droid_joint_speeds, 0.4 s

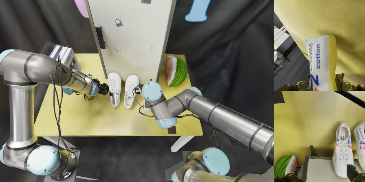R joints 122 -100 131 -148 -107 33, 364 -89 315, 52 -2 -85, 8 100 3, 88. L joints 78 -45 113 -144 -159 69, 487 153 104, -28 -89 -35, 84 -5 -54, 51. Camera -97 -23 1053, 54 0 -84, 1 -100 1

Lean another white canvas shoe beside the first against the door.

[0.00, 0.00, 0.00, 0.00, 0.00, 0.00, 0.00, 0.00, -0.02, 0.01, 0.00, 0.00, 0.00, 0.87]
